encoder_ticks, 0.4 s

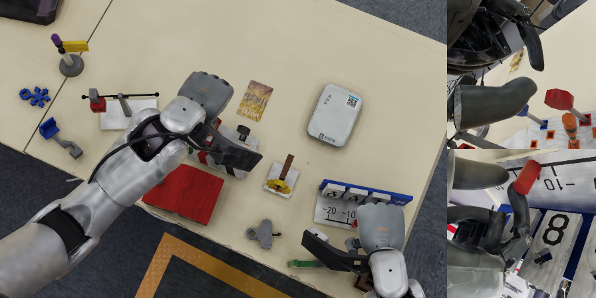R joints -34 -23 64 -66 55 0 14, 441 -166 24, 9 -15 -98, 73 68 -4, 4, tips -32 155 33, -8 153 79, -19 121 31, -40 123 35, -59 115 34. L joints -28 1 -19 -87 -68 -52 26, 476 185 134, 2 18 -98, -100 6 -1, 14, tips 45 -121 82, 40 -144 117, 16 -111 61, -1 -116 67, -23 -112 66. Camera 140 -5 1228, 25 13 -96, 47 -88 0
1656,1790,2773,1296,2672,2049,2212,4,-32,155,33,-8,153,79,-19,121,31,-40,123,35,-59,115,34,1729,2062,1827,1056,1276,1452,2339,14,45,-121,82,40,-144,117,16,-111,61,-1,-116,67,-23,-112,66

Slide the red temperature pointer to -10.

1660,1799,2777,1289,2676,2057,2225,1,-32,155,33,-8,153,80,-19,121,31,-40,123,35,-59,115,34,1729,2062,1827,1056,1276,1452,2339,19,45,-121,82,40,-144,117,16,-111,61,-1,-116,67,-23,-112,66
